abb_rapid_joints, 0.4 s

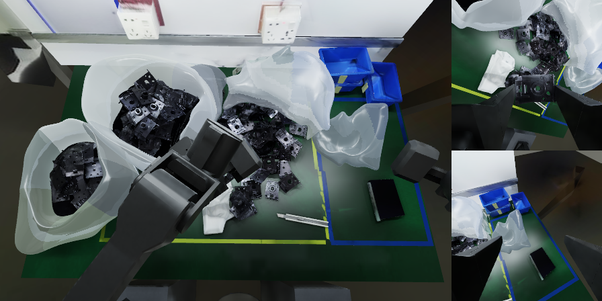R joints -25 69 79 -49 -1 0, 312 -374 302, 70 -31 -64, -41 -91 -1, 86. L joints -35 88 92 -67 0 -69, 295 24 234, 37 -25 -90, 48 -77 42, 49. Camera 153 15 761, 35 0 -94, 1 -100 0
T_ROB_R: MoveAbsJ [-24.9,69.5,79.0,-49.4,-1.0,-0.3], vmax, fine, tool0;
T_ROB_R: g_MoveTo 86.0;
T_ROB_L: MoveAbsJ [-34.6,88.4,91.8,-67.0,0.2,-68.8], vmax, fine, tool0;
T_ROB_L: g_MoveTo 48.7;

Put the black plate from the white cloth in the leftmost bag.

T_ROB_L: MoveAbsJ [-31.9,88.5,91.7,-67.3,0.2,-66.9], vmax, fine, tool0;
T_ROB_L: g_MoveTo 41.5;
